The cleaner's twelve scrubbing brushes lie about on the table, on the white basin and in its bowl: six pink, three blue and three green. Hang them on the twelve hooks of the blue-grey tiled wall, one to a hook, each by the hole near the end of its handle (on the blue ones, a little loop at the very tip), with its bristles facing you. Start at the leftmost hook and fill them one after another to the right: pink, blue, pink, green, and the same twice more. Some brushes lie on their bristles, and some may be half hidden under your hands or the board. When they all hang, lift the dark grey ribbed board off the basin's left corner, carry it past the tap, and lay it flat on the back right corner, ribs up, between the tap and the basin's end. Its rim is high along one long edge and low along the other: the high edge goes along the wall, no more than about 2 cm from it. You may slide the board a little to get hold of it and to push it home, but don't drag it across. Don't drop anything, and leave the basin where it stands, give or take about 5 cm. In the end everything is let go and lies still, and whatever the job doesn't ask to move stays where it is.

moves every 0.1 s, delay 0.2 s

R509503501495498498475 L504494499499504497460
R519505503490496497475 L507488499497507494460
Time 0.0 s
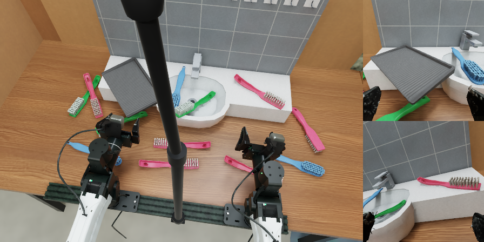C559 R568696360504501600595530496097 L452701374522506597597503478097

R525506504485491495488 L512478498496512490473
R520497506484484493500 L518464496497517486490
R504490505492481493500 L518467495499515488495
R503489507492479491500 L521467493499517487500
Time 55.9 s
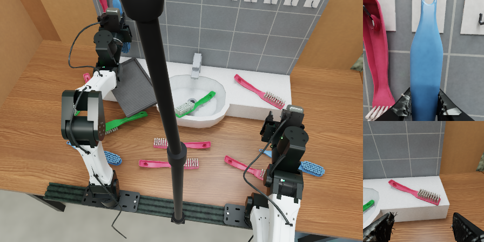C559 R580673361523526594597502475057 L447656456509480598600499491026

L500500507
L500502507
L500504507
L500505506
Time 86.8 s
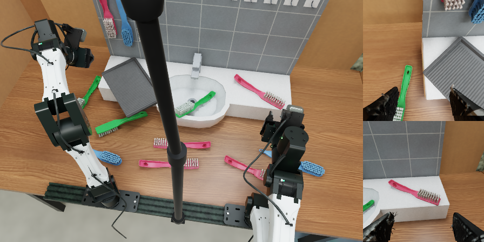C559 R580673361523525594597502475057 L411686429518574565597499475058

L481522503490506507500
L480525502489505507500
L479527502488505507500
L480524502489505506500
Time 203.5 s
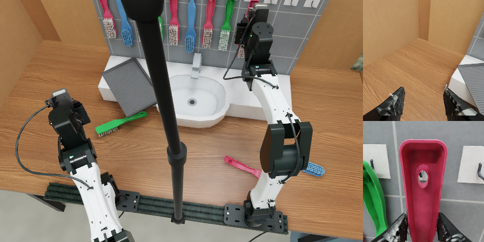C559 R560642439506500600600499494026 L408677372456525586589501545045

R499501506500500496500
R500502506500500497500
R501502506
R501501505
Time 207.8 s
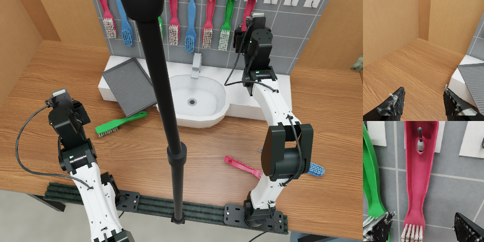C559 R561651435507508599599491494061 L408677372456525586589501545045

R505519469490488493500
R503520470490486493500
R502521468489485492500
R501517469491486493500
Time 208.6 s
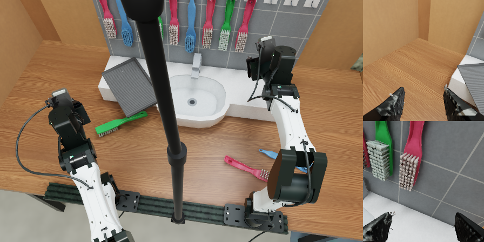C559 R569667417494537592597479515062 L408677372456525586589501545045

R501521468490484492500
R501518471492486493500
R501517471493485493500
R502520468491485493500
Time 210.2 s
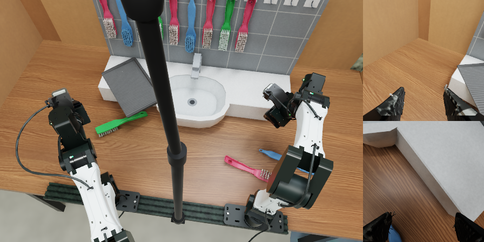C559 R582702383481585549572479566062 L408677372456525586589501545045

R510530474488489493500
R510532471487488493500
R511534469486488493500
R509532470486489494500
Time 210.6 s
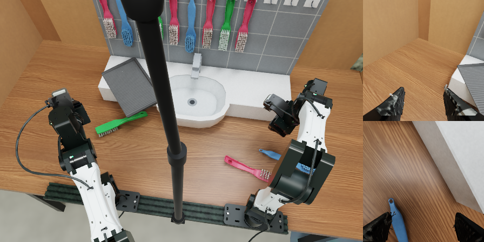C559 R586710376484592536563482575062 L408677372456525586589501545045

R509531470486490494500
R508528472487490494500
R507527473488491495500
R505524476489492496500
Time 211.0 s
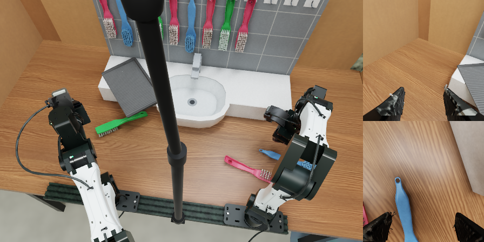C559 R590719368489597522555488583062 L408677372456525586589501545045

R502517482492494498500
R501515484493496498500
R500514484494496499500
R500515484494497500500
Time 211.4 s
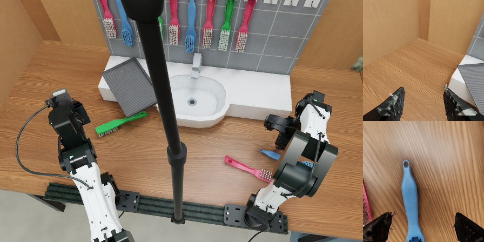C559 R592725363493599512548493587062 L408677372456525586589501545045

R500514486494497500500
R499513487495497500500
R498513487495497500500
R499513487495497500500
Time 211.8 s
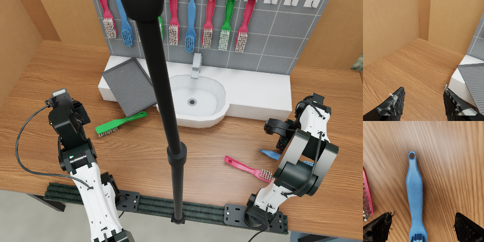C559 R593727360495600507545496589062 L408677372456525586589501545045

R498511489496498500500
R498509491497499501500
R497507493
R496507494
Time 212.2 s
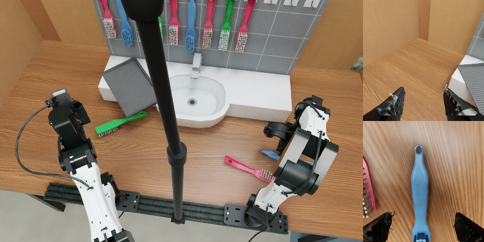C559 R594729358497600503543499590062 L408677372456525586589501545045

R496507495
R496506495
R496505496
R497503498
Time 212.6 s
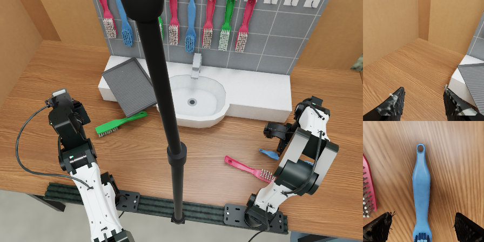C559 R594730357496600502543499590062 L408677372456525586589501545045

R498501499
hold
hold
R499509501
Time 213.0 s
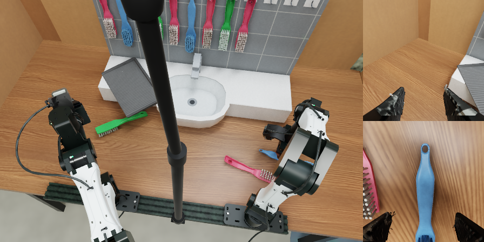C559 R593731356496600501543501590062 L408677372456525586589501545045

R498518502
R497525500499500500500
R496526499
R497522499
R497518500
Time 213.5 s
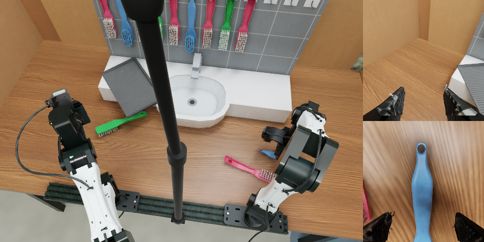C559 R594737357496600503543499590062 L408677372456525586589501545045

R497512500
R497510500
R498509501
R497510501
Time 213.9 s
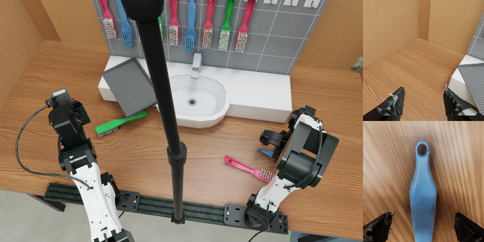C559 R593743357496600502543500590062 L408677372456525586589501545045

R497510501
R497509500
R497509501
R497506501
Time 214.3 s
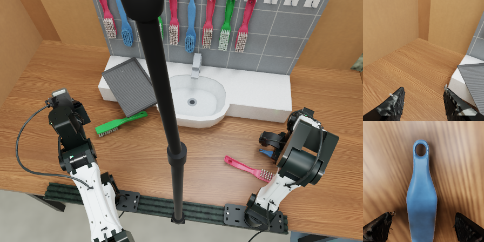C559 R594746357496600502543500590062 L408677372456525586589501545045

R497504501
R497504501499500499495
R497504501499500499495
R496504500498500499492
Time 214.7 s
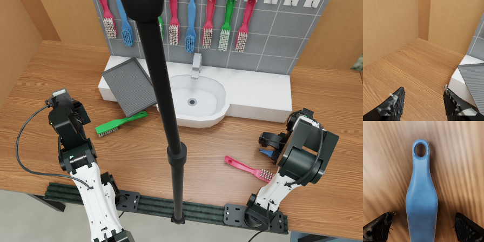C559 R594747357496600502543500590061 L408677372456525586589501545045

R496504500498500499492
R497504500498500500492
R497504500499500500492
R497504500499500500492
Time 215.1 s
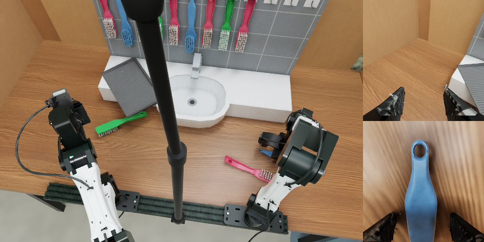C559 R594747357497600502543499590050 L408677372456525586589501545045

R497504500499500500492
R497504500499500500492
R497504500499500500492
R497504500499500500492
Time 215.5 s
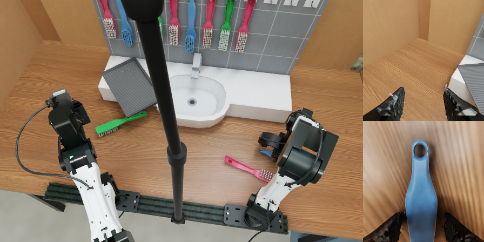C559 R594747357497600502543499590039 L408677372456525586589501545045

R497504500499500500492
R497504501499500500492
R497504501499500500492
R497504501499500500492
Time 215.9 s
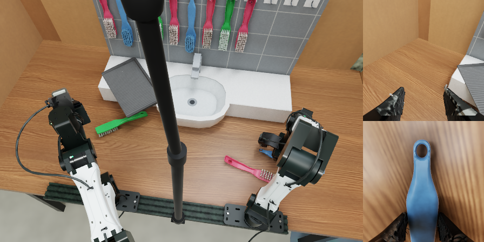C559 R593747357497600502543499590028 L408677372456525586589501545045

R497504501499500500495
R497504501499500500506
R497504501
R497504501
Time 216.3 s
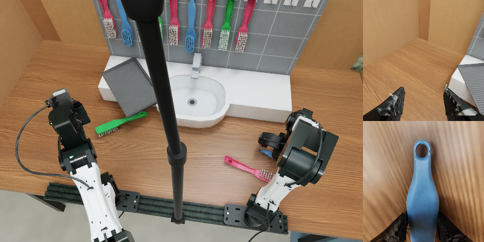C559 R593747357497600502543499590028 L408677372456525586589501545045

R497504501
R497504501
R497504501
R497504501
R497504501
R497504501
R497490501
R497476501
R495455510505504502500
R497436525514507502500
R496426537522511504500
R491428537524513507500
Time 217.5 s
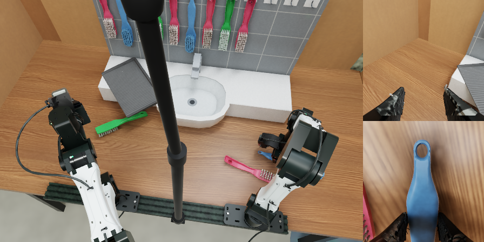C559 R591742354492600498544505590028 L408677372456525586589501545045

R488432534523515509500
R486432533523516511500
R486430533523516511500
R485428532523516512500
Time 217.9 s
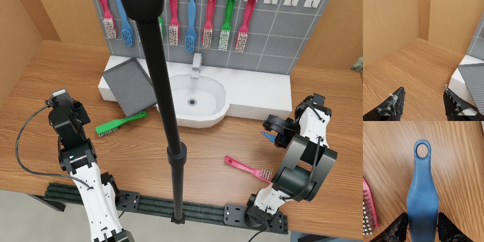C559 R589722363487597519554491584028 L408677372456525586589501545045

R484429531523516512500
R483430530523516513500
R482433529522516514500
R481435531523515514500
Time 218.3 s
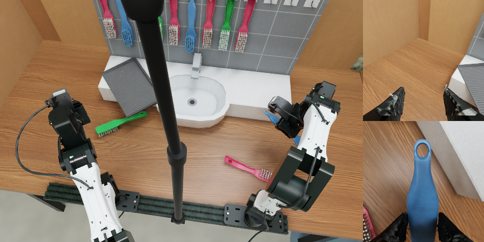C559 R586703372483590540567481571028 L408677372456525586589501545045

R480437532523514514500
R479440530522514514500
R479442530522514515500
R479445528521514515500
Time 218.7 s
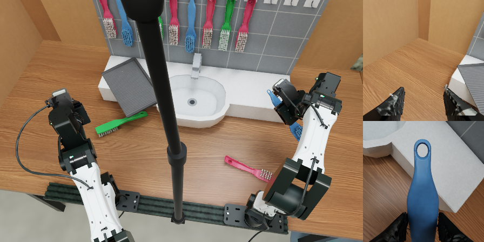C559 R584688382482577561579475555028 L408677372456525586589501545045

R479453526519514517500
R479462525517514518500
R481471524516515518500
R484475525515516517500
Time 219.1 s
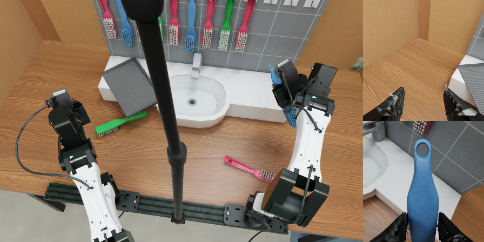C559 R580672394484556581588471538028 L408677372456525586589501545045

R487478525515517517500
R489479526515517517500
R491482527515518517500
R493486529514518517500
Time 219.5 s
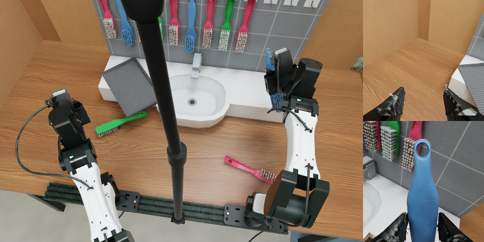C559 R575664404487535593595477522028 L408677372456525586589501545045

R495491531513518517500
R497493532513518517500
R501487533512517515500
R505484532509515513500
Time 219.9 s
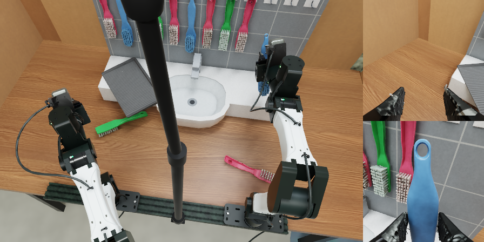C559 R571658415496514599599487506028 L408677372456525586589501545045

R508477529509513510500
R506466520511510507500
R507457520510507505500
R509455525507506504500
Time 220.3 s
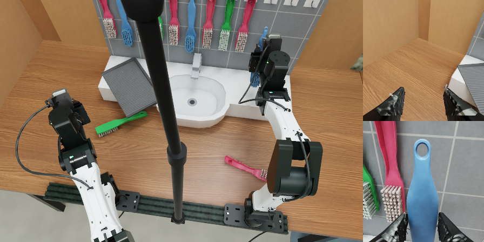C559 R573660425507509599600497494028 L408677372456525586589501545045

R506462519506504503500
R504472509506503502500
R503480502505503502500
R503480501504503502500
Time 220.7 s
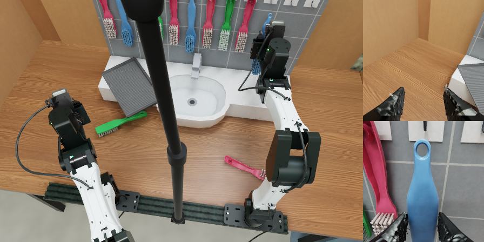C559 R574653431510506599600499490028 L408677372456525586589501545045

R503480501505503502500
R503479500505503502500
R502482503504502502500
R502486505503501501500
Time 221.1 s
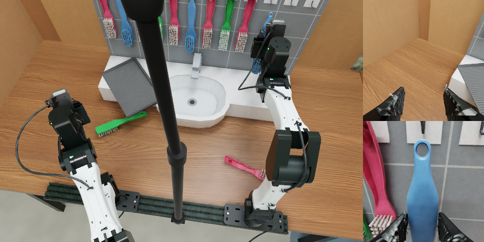C559 R575652432511505599599500489028 L408677372456525586589501545045

R501492507
R500499506
R500501504
hold
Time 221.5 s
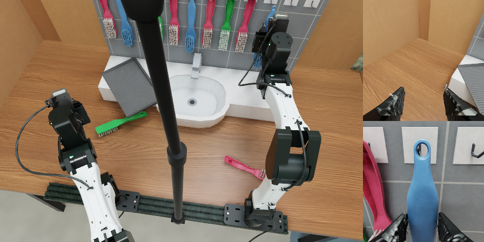C559 R576647433512501599599501488028 L408677372456525586589501545045

hold
hold
hold
hold
hold
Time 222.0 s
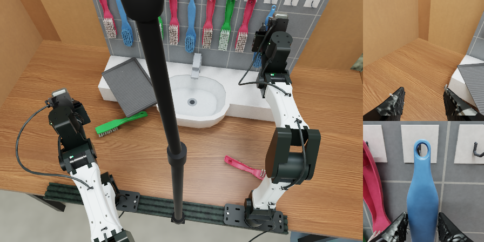C559 R576647434512502599599501488028 L408677372456525586589501545045

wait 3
R500500503500500498500
R500500506499500495500
R500501506499500494500
R500500506499500494500
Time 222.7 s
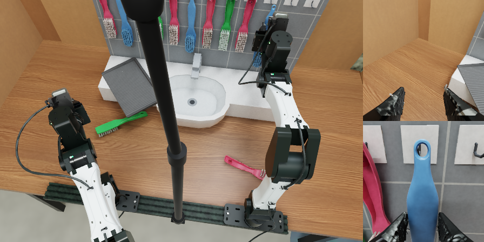C559 R576647434512502599599501488028 L408677372456525586589501545045

R500500507500500494500
R500499506500500495500
R500501506500500496500
R501502506
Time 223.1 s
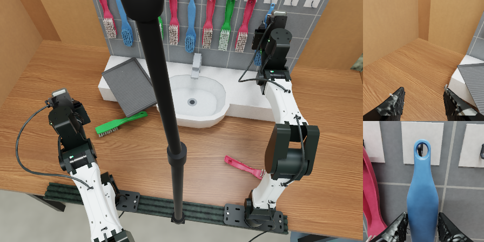C559 R576647437513502599599497488028 L408677372456525586589501545045

R501503505
R501504506
R501505507
R501504506499500498500
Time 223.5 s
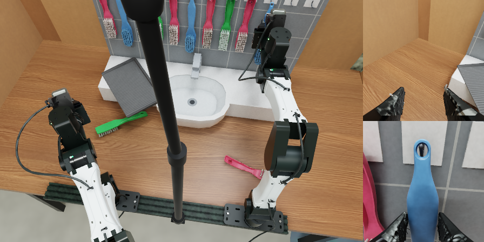C559 R576648438513502599599496487028 L408677372456525586589501545045

R501503506
R502503506
R502503506
R501503503
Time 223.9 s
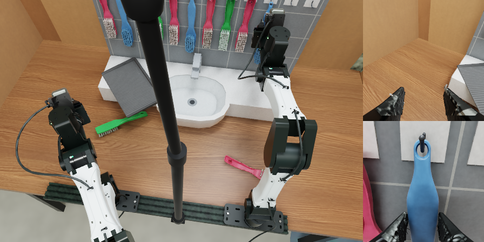C559 R576649441513503599599496488028 L408677372456525586589501545045

hold
hold
hold
R501501500500500498518
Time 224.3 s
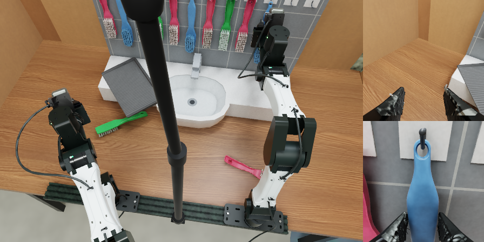C559 R576650442513503599599496487028 L408677372456525586589501545045

R501501500500500498518
R501501500500500499510
hold
hold
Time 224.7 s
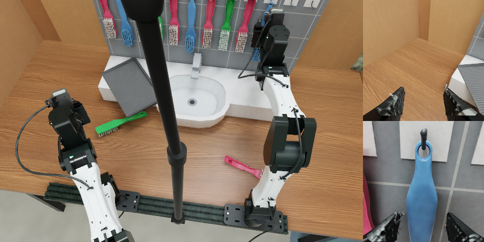C559 R576650442513503599599494487045 L408677372456525586589501545045

hold
R500502500
hold
hold
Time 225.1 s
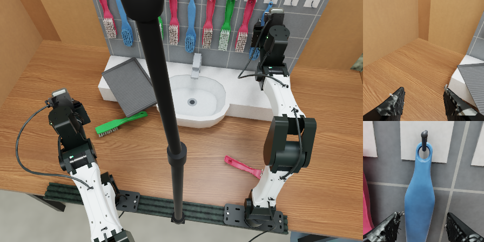C559 R576649442513502599599494487045 L408677372456525586589501545045

R499502500
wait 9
R498502485
R496502471
R496499471
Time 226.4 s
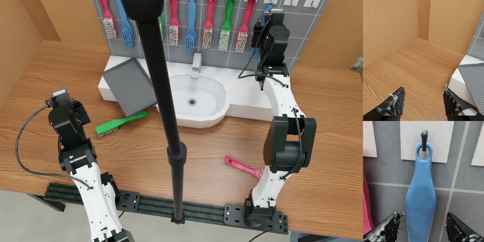C559 R576650442513503599599494487045 L408677372456525586589501545045

R495487464500497498515
R493487458497495496515
R492494454494493495507
R490500455492490492500
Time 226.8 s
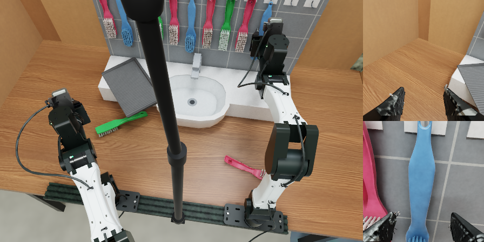C559 R575655434512508599599493488056 L408677372456525586589501545045

R491508457488487491500
R492505469491489492500
R491505469492488492500
R489510465489486491500
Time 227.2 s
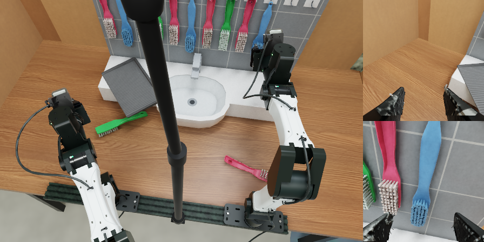C559 R574659421505522597599487497059 L408677372456525586589501545045

R491507470491488492500
R491503470493487491500
R490509465490486491500
R491506471492488492500
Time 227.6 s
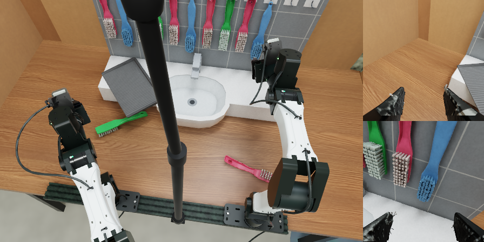C559 R572665413498536593598481510059 L408677372456525586589501545045

R490506470493487492500
R490512466490486491500
R492508471492488493500
R492508471493487492500
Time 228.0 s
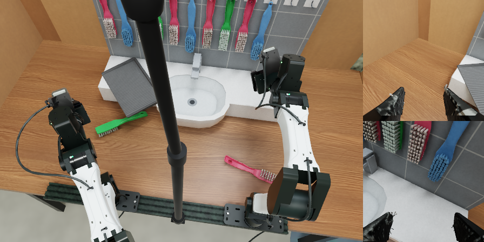C559 R570671404491550586595478523059 L408677372456525586589501545045

R491513468491486492500
R492509472493487493500
R492511472493487492500
R492516469491486492500
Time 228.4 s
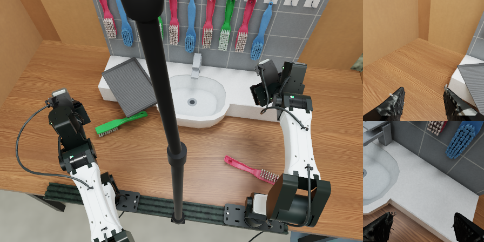C559 R568679395486564576590476537059 L408677372456525586589501545045

R493515471492488493500
R493518471492487493500
R493521468491487493500
R494521470491488493500
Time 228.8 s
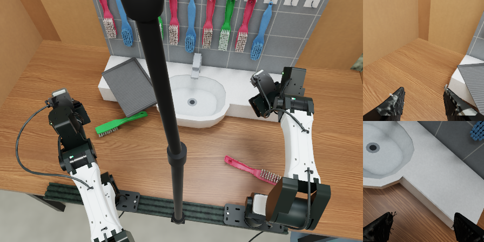C559 R566686386483574565584476549059 L408677372456525586589501545045

R494522470491488493500
R495525469490488492500
R496525470490489492500
R497526470490488492500
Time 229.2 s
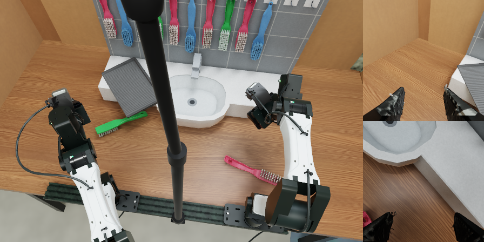C559 R564695377481583552576479561059 L408677372456525586589501545045

R495528469490488492500
R494528469490488492500
R494529469489487491500
R495529468488487491500
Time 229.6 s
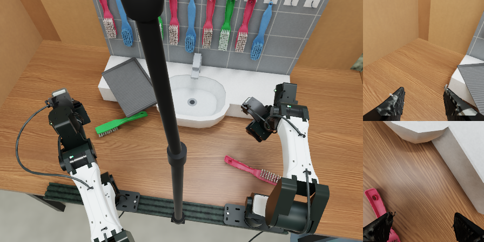C559 R563705368482591538569483570059 L408677372456525586589501545045

R495529468488488492500
R496529469489488492500
R496528471489489493500
R497525473490490493500
